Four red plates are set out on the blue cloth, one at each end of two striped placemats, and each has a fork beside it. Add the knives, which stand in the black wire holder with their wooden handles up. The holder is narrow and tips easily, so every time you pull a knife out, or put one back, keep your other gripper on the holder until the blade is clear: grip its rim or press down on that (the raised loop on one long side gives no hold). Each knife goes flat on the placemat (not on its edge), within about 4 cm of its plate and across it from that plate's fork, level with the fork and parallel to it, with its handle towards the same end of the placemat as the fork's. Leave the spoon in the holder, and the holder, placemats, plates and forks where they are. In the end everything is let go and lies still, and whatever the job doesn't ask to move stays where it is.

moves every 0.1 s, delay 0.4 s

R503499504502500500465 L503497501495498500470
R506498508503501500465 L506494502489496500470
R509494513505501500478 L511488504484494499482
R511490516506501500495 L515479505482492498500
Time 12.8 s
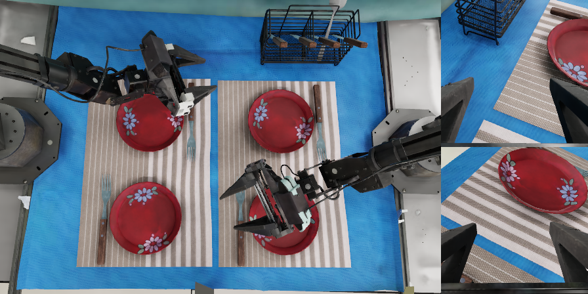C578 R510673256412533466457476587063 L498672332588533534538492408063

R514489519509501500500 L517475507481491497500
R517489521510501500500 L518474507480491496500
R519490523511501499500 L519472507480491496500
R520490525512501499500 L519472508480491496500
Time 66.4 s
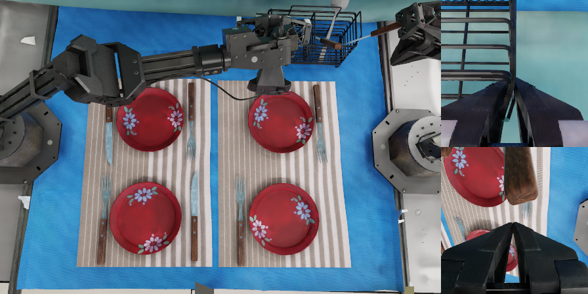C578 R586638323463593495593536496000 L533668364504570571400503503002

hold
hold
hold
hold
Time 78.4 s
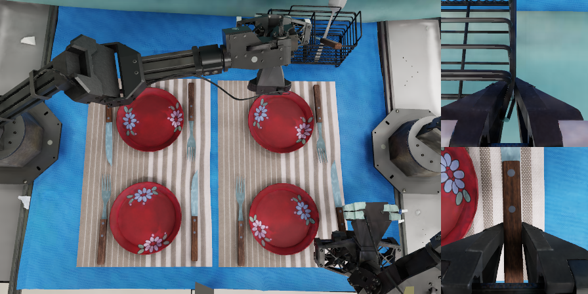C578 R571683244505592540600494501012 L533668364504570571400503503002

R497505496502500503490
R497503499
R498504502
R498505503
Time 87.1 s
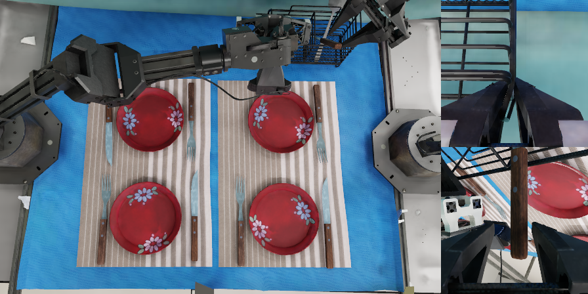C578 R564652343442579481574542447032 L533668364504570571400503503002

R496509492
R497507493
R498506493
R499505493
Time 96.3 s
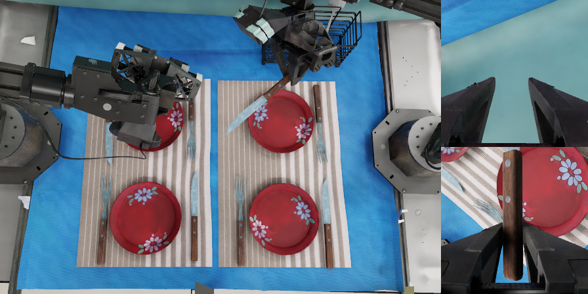C578 R539654320502585447449547572013 L475649329497573569408472526027

R480522502497477506490 L486509493501504504500
R480522501497477505490 L494507496500502503500
R480521501497477505490 L499506497
R480521500497476504490 L500505498
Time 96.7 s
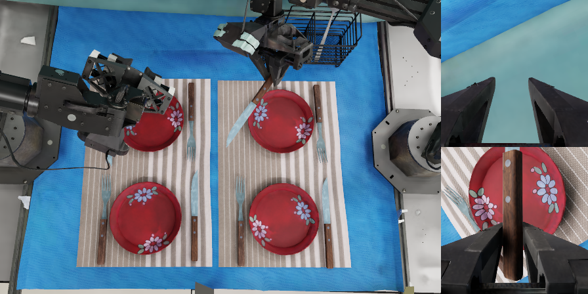C578 R532665324511583446429545554013 L464652326498572569411467532027

R481521500497476504490 L500506498
R482519500497478504490 L500506498500501503500
R489508499498485503490 L500505498
R492506499498488502490 L500505498
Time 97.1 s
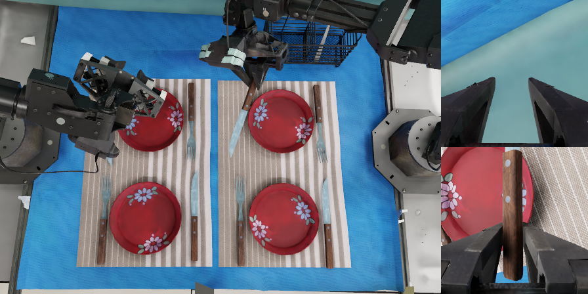C578 R524676325522582447414542530013 L461653325498572569412466533027

R493505499498489502490 L500504499
R494505498499490502490 L500502499
R496503497499493502490
R499501498500497502490
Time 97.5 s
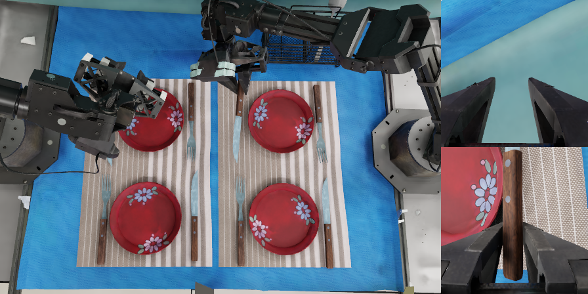C578 R518686326531581451409540508013 L461654325498572569412465534027

R500499498
R501498498
R502498498
R503499498
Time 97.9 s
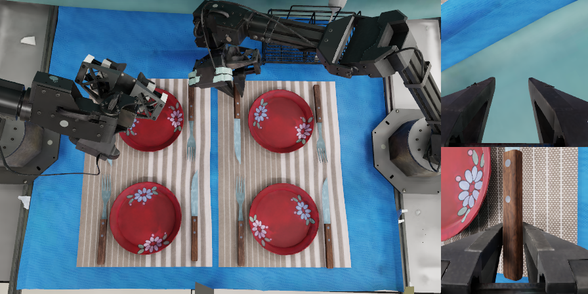C578 R516691326534581452408539499013 L462654324497572569413464534027

R502499498
R503497498
R503494498499499500521
R503491497499499500521
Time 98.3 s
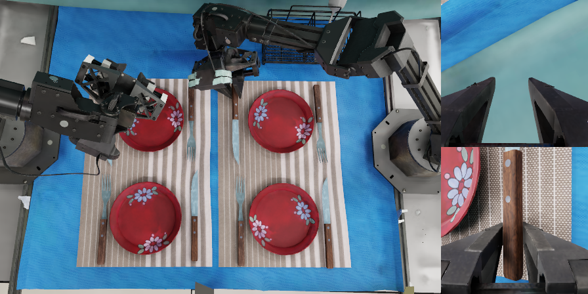C578 R516694326533582453407537500013 L462654324497572569413464534027

R503491498499499500516
R501493498
R500494498
R500494498
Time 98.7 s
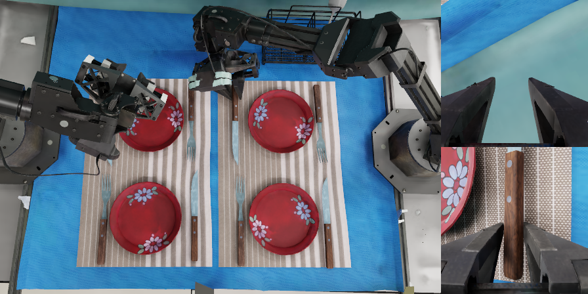C578 R516695326534581453408538499022 L462654324497572569413464534027

R501494498
R500494498
R501494498
R500494498
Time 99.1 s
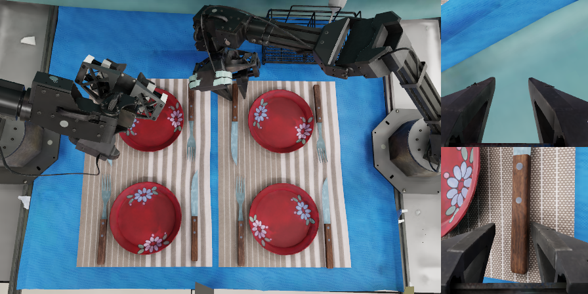C578 R516695326534581453408538499031 L462654324497572569413464534027

R501494498
R501494498
R500494498
R500495499
R499495499
R500496499
R499495500
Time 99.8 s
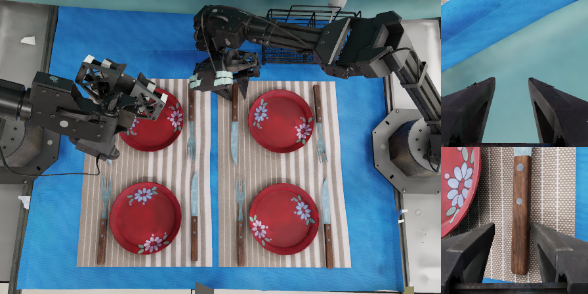C578 R517695326534581452408538498031 L462654324497572569413464534027

R499497501
R500498501
R500498502
R500499501
hold
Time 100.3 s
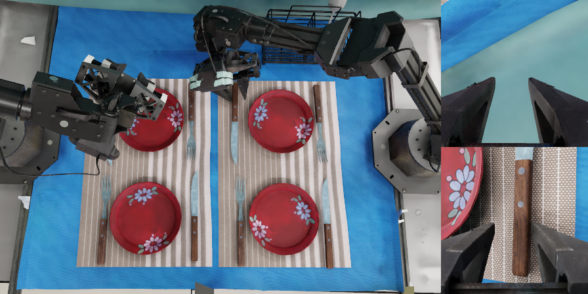C578 R517694325534581452408538498032 L461654324497572569413464534027

hold
hold
R499491502
R498481504
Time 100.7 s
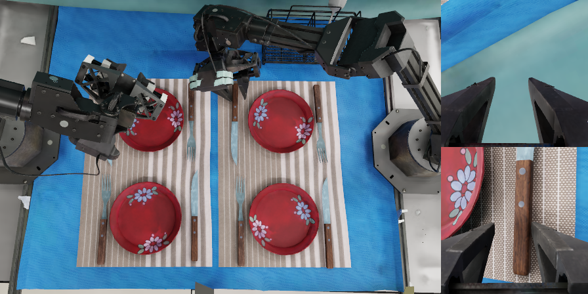C578 R516694325534581453407538498032 L461654324497572569413464534027

R497465504
R497455503
R497448502
R497446502
R498452502
R498458501
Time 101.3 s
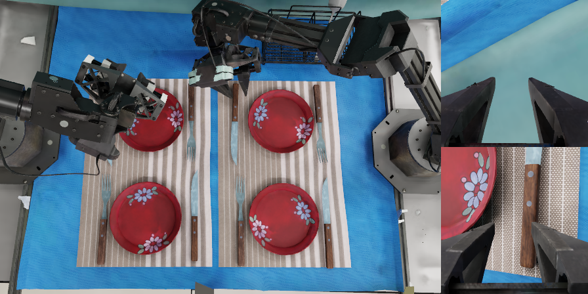C578 R516686325535581452408539497032 L461654324497572569413464534027

R498474502
R499488501
R498496502
R498498501
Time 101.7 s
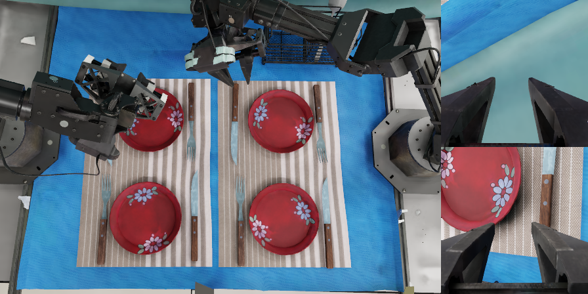C578 R516669326535581453408538497032 L461654324497572569413464534027

R498498501
R499499502
hold
hold
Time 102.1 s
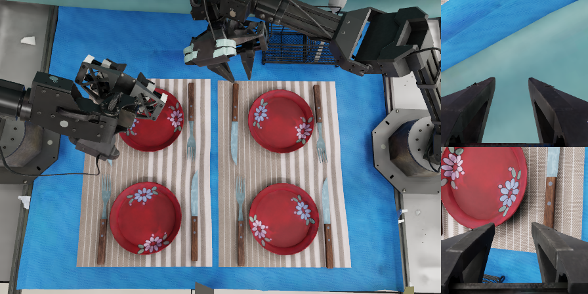C578 R516665326535581453408538497032 L461654324497572569413464534027

hold
hold
hold
hold
hold
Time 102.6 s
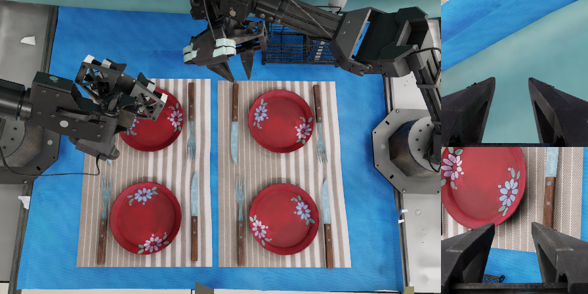C578 R516665326535581453407538497032 L461654324497572569413464534027

hold
hold
hold
hold
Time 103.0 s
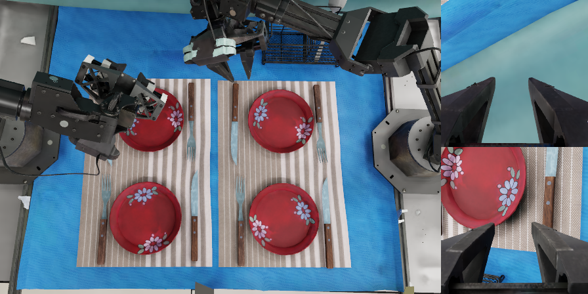C578 R516665326534581453407538497032 L461654324497572569413464534027

hold
hold
hold
hold
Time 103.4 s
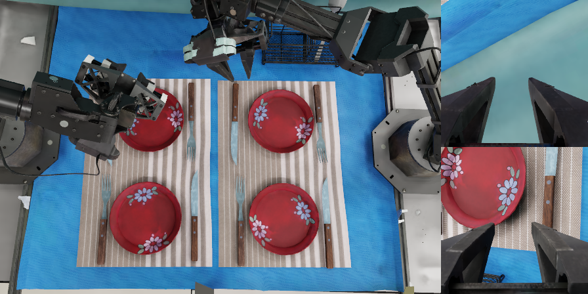C578 R516665326534581453407538497032 L461654324497572569413464534027

done
